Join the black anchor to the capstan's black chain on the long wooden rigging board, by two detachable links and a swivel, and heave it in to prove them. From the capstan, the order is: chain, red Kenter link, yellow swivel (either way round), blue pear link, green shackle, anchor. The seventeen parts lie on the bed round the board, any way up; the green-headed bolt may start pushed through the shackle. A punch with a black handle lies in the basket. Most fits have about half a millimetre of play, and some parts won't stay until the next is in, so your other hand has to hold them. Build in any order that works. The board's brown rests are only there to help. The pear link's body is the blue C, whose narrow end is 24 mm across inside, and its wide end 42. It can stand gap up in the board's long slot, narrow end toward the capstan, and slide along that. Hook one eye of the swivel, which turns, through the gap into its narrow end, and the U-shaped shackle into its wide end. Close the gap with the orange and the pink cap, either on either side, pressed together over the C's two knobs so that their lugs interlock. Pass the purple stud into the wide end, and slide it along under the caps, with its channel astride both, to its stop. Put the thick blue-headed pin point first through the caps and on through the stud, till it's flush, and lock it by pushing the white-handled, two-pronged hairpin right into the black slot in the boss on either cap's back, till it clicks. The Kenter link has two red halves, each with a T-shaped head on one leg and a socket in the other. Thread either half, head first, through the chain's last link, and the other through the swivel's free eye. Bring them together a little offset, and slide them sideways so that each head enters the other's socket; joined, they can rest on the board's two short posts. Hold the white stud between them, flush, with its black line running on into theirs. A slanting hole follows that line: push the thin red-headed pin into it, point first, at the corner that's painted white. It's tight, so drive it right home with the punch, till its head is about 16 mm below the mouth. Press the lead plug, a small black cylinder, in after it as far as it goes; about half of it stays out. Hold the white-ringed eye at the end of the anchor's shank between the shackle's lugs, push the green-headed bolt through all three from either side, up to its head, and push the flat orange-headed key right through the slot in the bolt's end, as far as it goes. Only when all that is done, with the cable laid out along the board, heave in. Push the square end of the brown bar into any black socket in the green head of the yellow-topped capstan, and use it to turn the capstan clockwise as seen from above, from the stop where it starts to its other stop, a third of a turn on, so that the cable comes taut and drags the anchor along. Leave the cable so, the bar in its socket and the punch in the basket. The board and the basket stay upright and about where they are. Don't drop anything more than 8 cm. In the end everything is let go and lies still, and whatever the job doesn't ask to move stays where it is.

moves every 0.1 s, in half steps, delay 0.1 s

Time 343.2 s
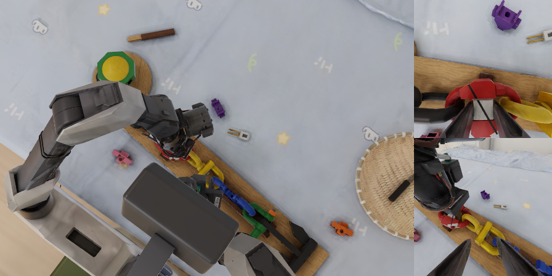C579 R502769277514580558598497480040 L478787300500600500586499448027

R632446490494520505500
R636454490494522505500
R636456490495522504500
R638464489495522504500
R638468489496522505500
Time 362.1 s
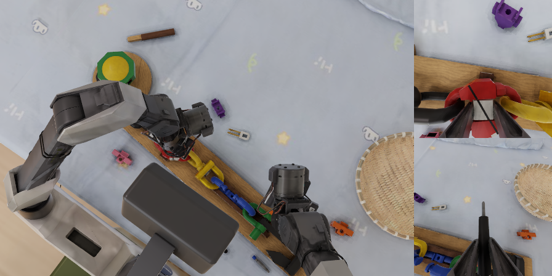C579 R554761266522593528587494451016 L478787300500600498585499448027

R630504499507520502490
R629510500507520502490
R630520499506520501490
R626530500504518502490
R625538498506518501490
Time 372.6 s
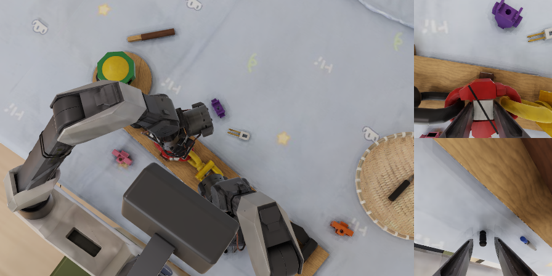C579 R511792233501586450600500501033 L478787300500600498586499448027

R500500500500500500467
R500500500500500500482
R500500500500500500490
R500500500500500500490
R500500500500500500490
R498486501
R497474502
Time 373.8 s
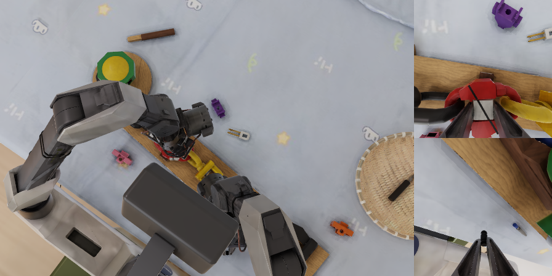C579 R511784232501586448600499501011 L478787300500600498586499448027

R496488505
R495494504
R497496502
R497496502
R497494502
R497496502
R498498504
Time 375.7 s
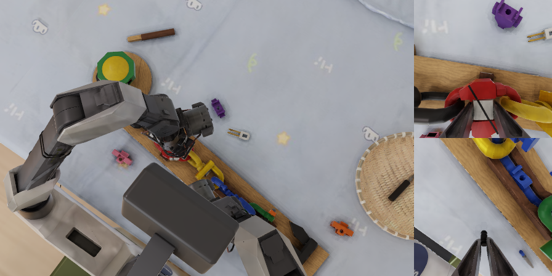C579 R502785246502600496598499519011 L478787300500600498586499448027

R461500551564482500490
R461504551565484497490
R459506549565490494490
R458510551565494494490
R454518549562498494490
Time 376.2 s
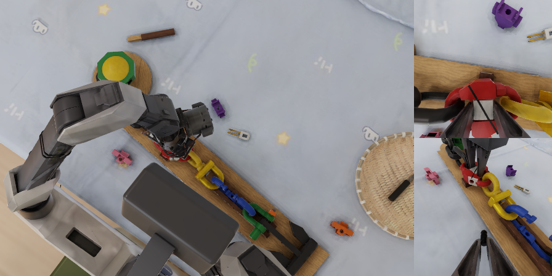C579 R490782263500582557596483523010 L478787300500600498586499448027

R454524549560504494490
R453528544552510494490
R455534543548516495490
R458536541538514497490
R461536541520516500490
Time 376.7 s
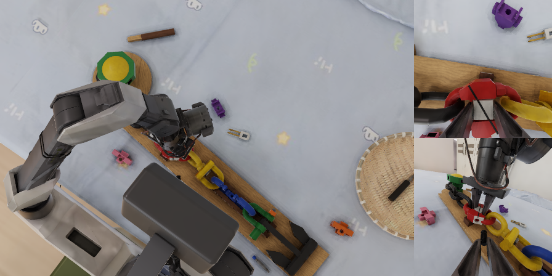C579 R479783278510545589597475502010 L478787300500600498586499448027

R479524525506510498490
R491510509
hold
hold
hold
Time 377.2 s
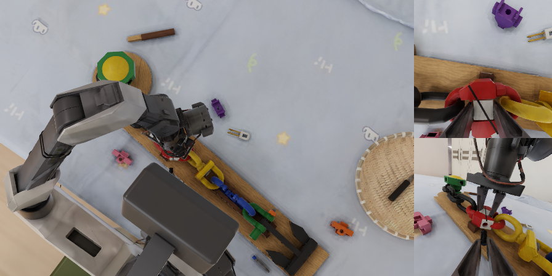C579 R476786282514542590597475497010 L478787300500600498586499448027

R504500505503502498490
R504502512506502498490
R503504515506500498490
R507506517502500499490
R507504512
R505502506
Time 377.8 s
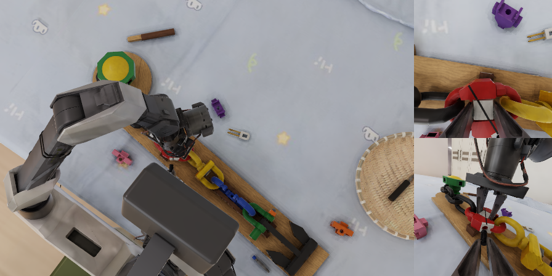C579 R477786285515540590597474495010 L478787300500600498586499448027

hold
R503504500
R503504500
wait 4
R504502505
R506502508500496500490
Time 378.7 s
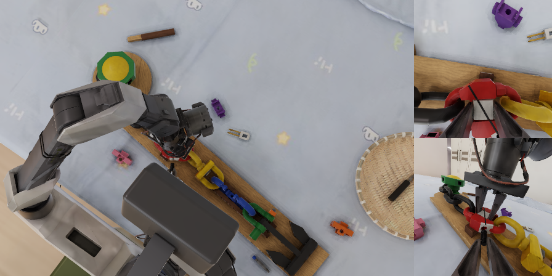C579 R477786285514540590597474496010 L478787300500600498586499448027

R506502508
R504500502
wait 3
R497494500
R493492500
R496494501
R494494499
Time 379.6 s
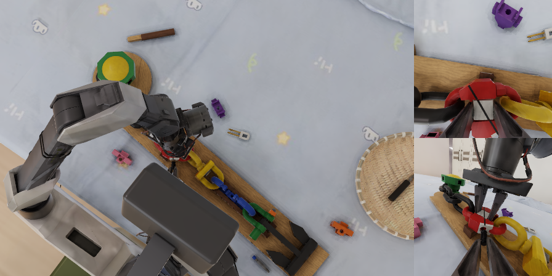C579 R478787286513540590597474497010 L478787300500600498586499448027

R497494500
R496494501
R496494501
R496494501
R498496501
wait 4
R502502499
hold
hold
R502504499
hold
hold
hold
R504502505
R504502509502498499490
R505504511
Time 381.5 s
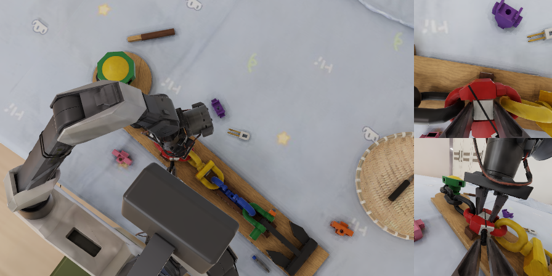C579 R477786286513540591597474498010 L478787300500600498586499448027

R505504511
R503504510503500500490
R504502512
R505502511
R505500506
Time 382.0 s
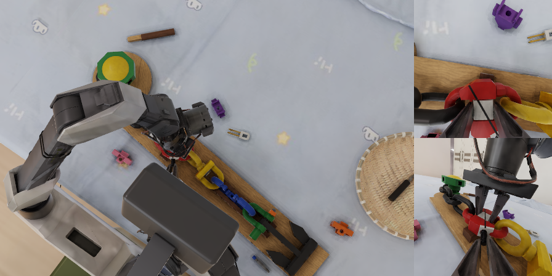C579 R478787288512539591597474498010 L478787301500600499586499448027

R504500505
R504498505
R504498505
R504498505
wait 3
R501500502500500500514
R501500502500500500506
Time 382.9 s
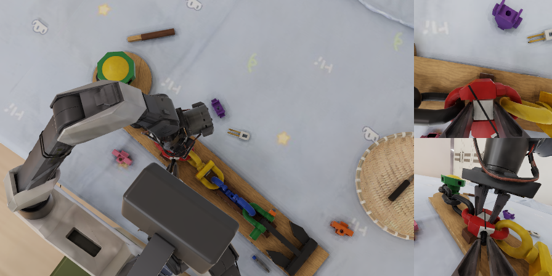C579 R478787289512539591597474498013 L478787300500600499586499448027

hold
hold
R496500498
R496500498
hold
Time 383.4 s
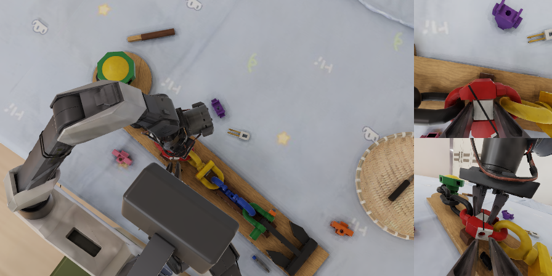C579 R478787289513539591597474498016 L478787300500600499586499448027

R497498492
R497498485
R497500482
R499502481
R501502487
R500500493
R500498497
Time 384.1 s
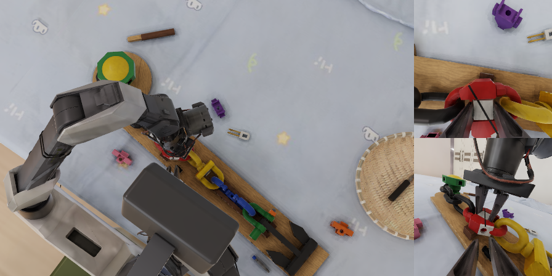C579 R478786287512540591597474498016 L478787300500600499586499448027

R500498497503502500484
R500498497503502500484
hold
hold
hold
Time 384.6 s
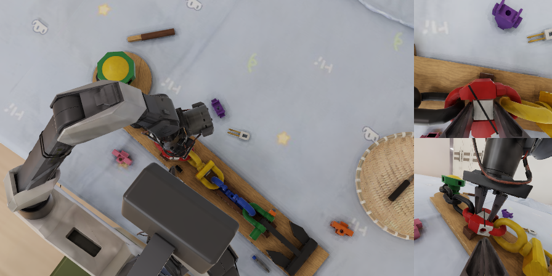C579 R478786286513540591597474497000 L478787300500600499586499448027

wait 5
R501500504500500500500
R503502510
R503498518 L496502491
R507494522503502500500 L491504481497502502490
R508488521505504504500 L491504477492504503490
R510488517505504504500 L492504476490504503490
R511486515504502502500 L494504475491504501490
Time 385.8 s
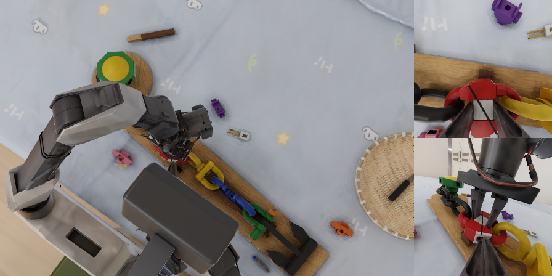C579 R478785289514539591597475496000 L477787299499600498585500448027

R512486516505504504500 L494506472490504503490
R509486516505504504500 L494506472490504503490
R511486515505504504500 L494506472490504503490
R506494505503502500500 L499502486493502500490
R502500493500500500500 L505500496499500498490
R499506486499498498500 L506500505500498497490
R496512478495496496500 L509498516505498496490
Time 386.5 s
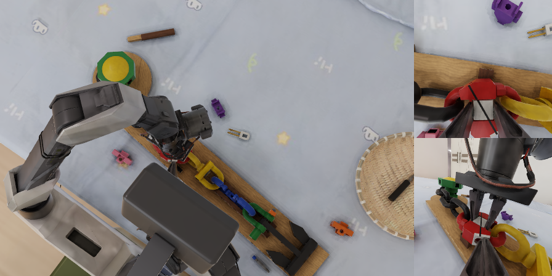C579 R478785288514539591597475496000 L477787299499600498585499448027

R495510484 L505500514
R499504486 L506500508
R503502483 L505500504
R500502480 L505498504
R499500488 L505498504
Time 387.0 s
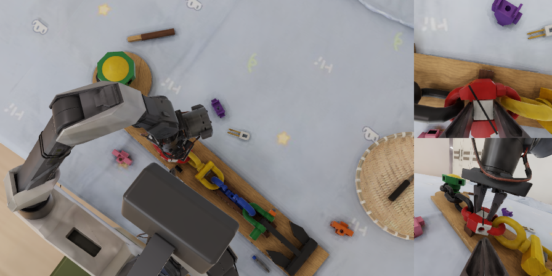C579 R478787284513541590596474498000 L477787299500600498585499448027

R500498490 L505500504
R502498489498502501500 L505500504
R500498493
hold
hold
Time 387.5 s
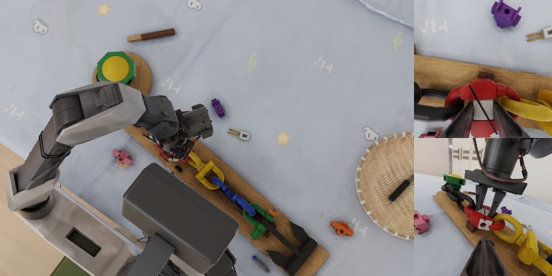C579 R477786283514542590597475497000 L478787300500600499585499448027

hold
R505494524506498501500 L496502488497502500490
R508490541511498502500 L493502480493504500490
R513490542511500502500 L492502479493504500490
R507502512504500499500 L496500495498500501490
R496510488499498496500 L501498509504498499490
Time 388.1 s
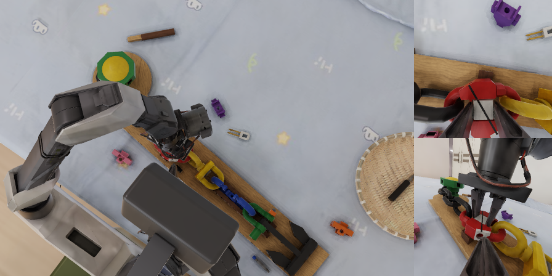C579 R479785288513539591597475497000 L478787299501600498585498448027

R495510486 L501498509
R497508482 L501498504
R499506481496498498500
R498504487
R498502494
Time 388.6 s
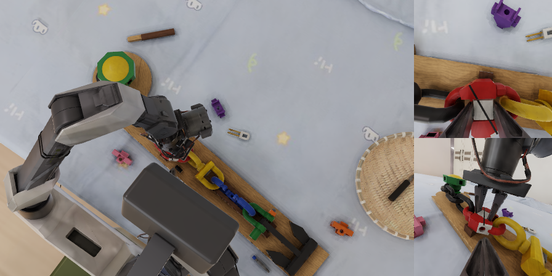C579 R477786284512541590596474499000 L478787300501600499585499448027

hold
hold
R501500494
R502500489503502500500 L499502498
R499498486498502501500
R497498490
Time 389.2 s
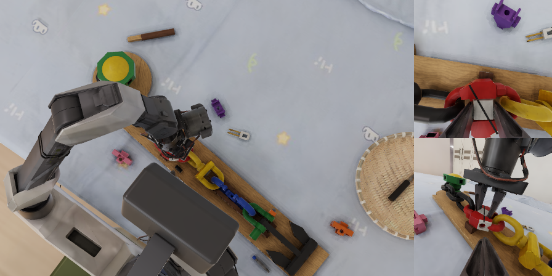C579 R478786283513542590597474498000 L478787300501600499585499448027

hold
hold
hold
L500500500498498501514
L500500500498498501506
hold
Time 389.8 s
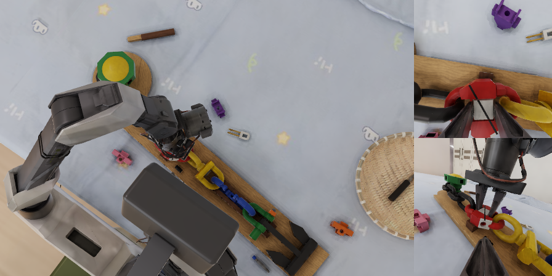C579 R478786282513542590597474499000 L478787300501600500586499448035

hold
hold
hold
hold
L500488500
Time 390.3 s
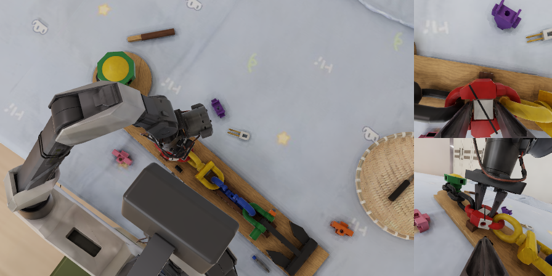C579 R478786282513542590597474499000 L478787300501600499586499448033

L502474499
L503462500
L504454502
L504458502
L504462502
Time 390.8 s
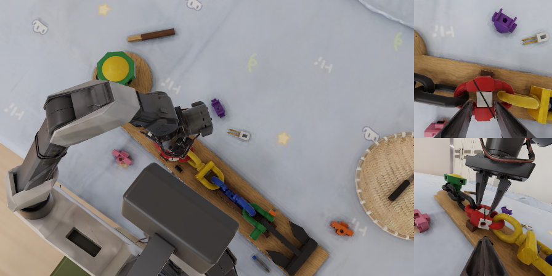C579 R477786282513542590597474499000 L477779300500600498586500449033

L503478500
L503490500
L503496500
L503496500
hold
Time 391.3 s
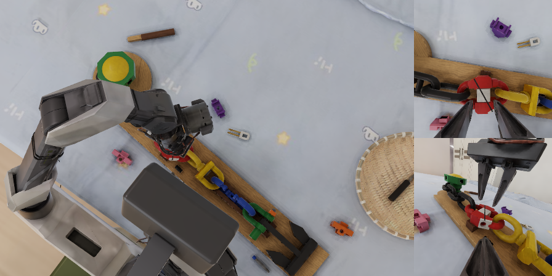C579 R477786282513542590597474499000 L478777300500600499586499449033

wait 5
R501492502496494498526 L500502503494502505500
R504484502491488494526 L500504503487504509500
R511476505485480493517 L504510505479504515500
R515472507482476493500 L503514508474502522500
R523470511477474492500 L505516511474500522500
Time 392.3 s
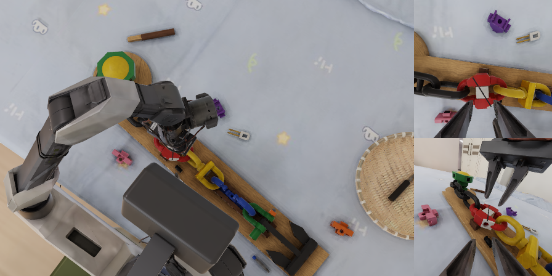C579 R478784281503552586594470515025 L478776300491599486584499446033

R521470512472468493500 L505518511471500521500
R525470514468466496500 L504518509476500518505
R527470517464464502500 L504518509481498514505
R526476518464468504500 L502514503489500508500
R526484518468474506500 L502512503
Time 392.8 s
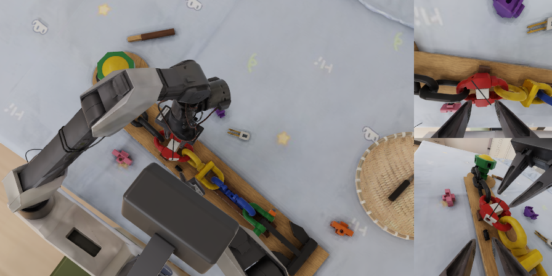C579 R482783280479578560581480555025 L480778302480593468584500446037

R519494516471478508500 L500506500
R518506511473484507500 L500504500
R515512511480488507500 L499504498
R510518510485490506500 L497504500
R506516505490494503500 L497504500
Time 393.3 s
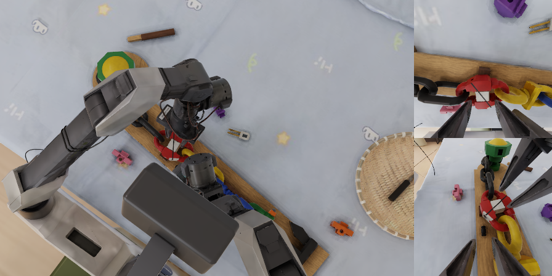C579 R485783282465586537572499570025 L480778302479593468584500446037

R504510505
R501506502
R501504502
R501504502
R501504502
R502502503
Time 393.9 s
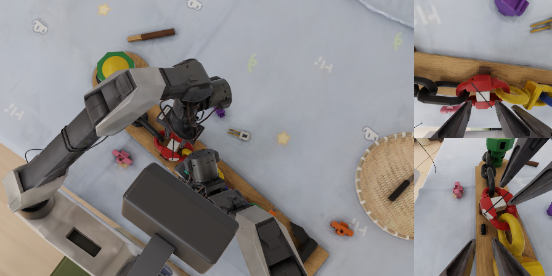C579 R485784282465586536571500570025 L479778302479592468584501446037

hold
hold
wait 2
R495510504
R492520506
R491526504
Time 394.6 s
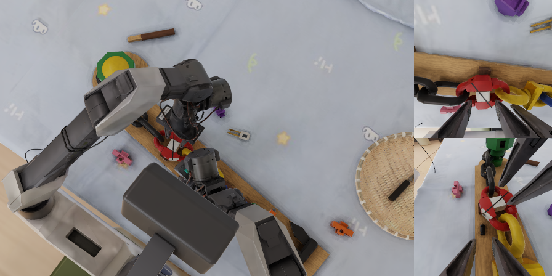C579 R484786283465587536571500570025 L479778302479592468584500446037

R492524503
R494520505500498500500
R495512504
R496510505
R495510506
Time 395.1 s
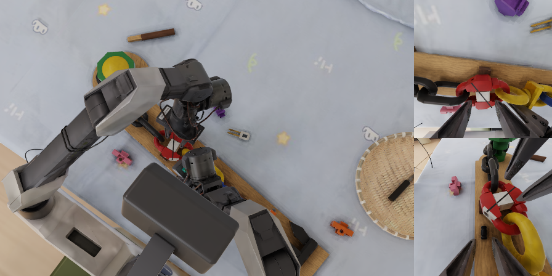C579 R483790283465587535570500571025 L479778302479592468584500446037

R495512506
R494512505
R497508502
hold
hold
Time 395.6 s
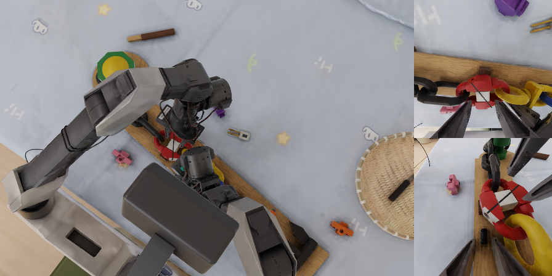C579 R482792284465587535570500571025 L479778302479592468584500446037

hold
R498498501500500500475
R500500500500500500475
R500500500500500500489
R500500500500500500490
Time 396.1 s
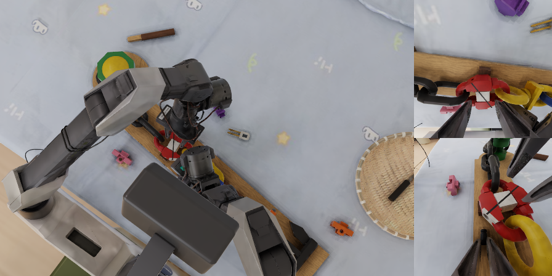C579 R482792285465587535571500571011 L479778302479592468584500446037

R500500500500500500490
R502500499500500500490
R500490497
R499478498
R500470500
R498464501
R498462504
R498462501
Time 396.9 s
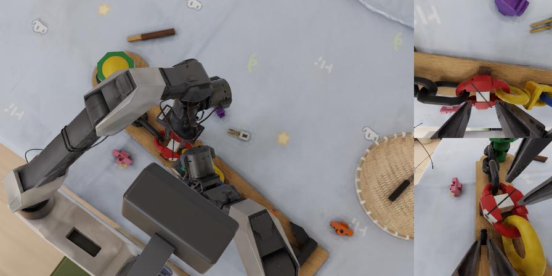C579 R483787283464587534570501571011 L479778302479592468584500446037

R498474504
R496484505
R497492502
R498494501
R498494501
R498494501
R498494501
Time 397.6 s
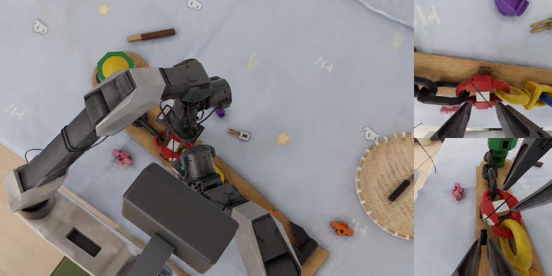C579 R482785284464587535570500571011 L479778302479592468584500446037

R498496501
hold
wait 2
R497502500502512496490
R494504499505526489490
R485506493505528489490
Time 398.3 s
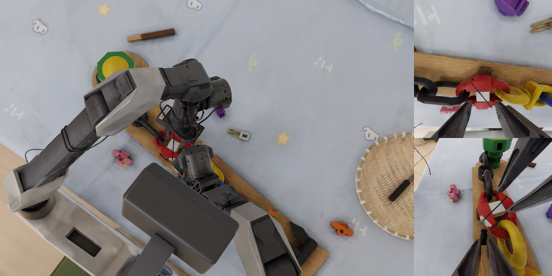C579 R483784285472587541578496563011 L479778302479592468584500446037

R484508492505528489490
R489512495505528489490
R488514494505528489490
R488514494503528488490
R485514493502526489490
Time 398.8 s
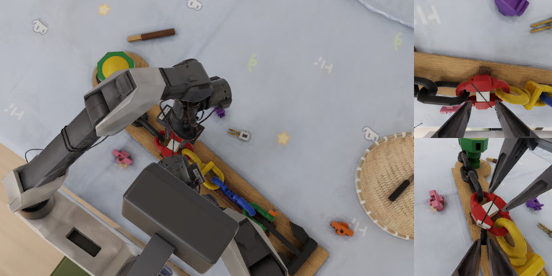C579 R481784285493586551592485537011 L479778302479592468584500446037

R486512498505528489490
R488512497503528488490
R486512495503528488490
R486512498505528489490
R485514496503528488490
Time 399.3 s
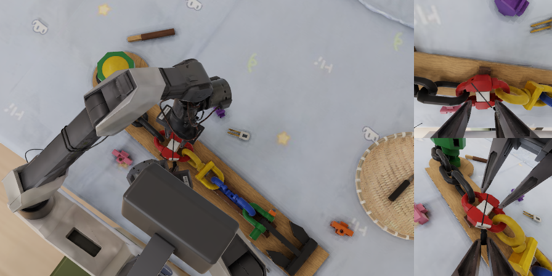C579 R479784285516583554597475509011 L479778302479592468584500446037

R486516498503528488490
R486516498500514493490
R492516496
R500510497
R502506499
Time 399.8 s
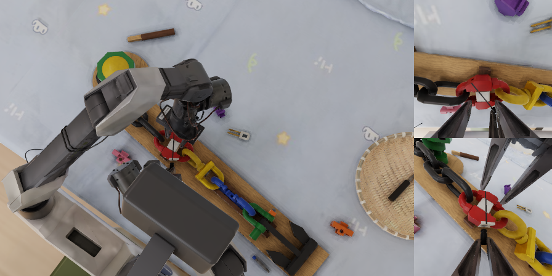C579 R477786285527581552595470497011 L479778302479592468584500446037

R500504500
R502504499
hold
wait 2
L498510497
L495520494500498500500
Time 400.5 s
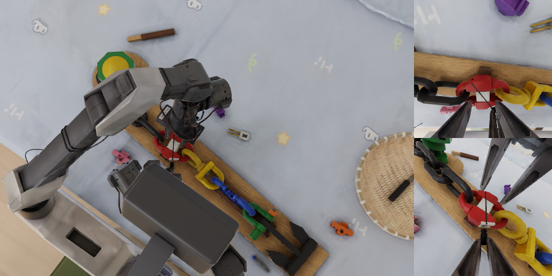C579 R477786285527581552595470496011 L479779302479592468584500446037

L491524491
L492522493
L495516496
L498510497
L498510497
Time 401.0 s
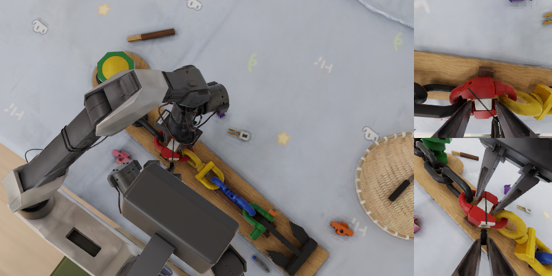C579 R477786285527581552595470497011 L478784300479592468584500446037

L498512494
L497512492
L497512492
L496508495
L499504498
